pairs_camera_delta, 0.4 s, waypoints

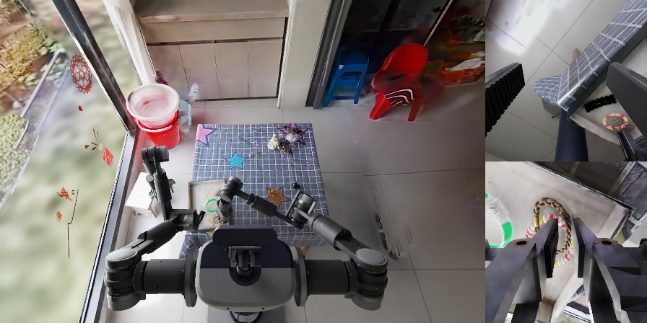R -116 314 1430, -14 49 86, 47 80 -38, 14. L -398 180 1375, 2 62 78, 76 -53 39, 74. Camera 1401, -1 -55 -84

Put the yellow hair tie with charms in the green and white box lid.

R: position x=+0 y=-4 z=-6 rotation rx=+0.0 ry=-0.1 rz=+0.0 grip=+3 | L: rotation rx=+0.1 ry=+0.0 rz=+0.1 grip=-1
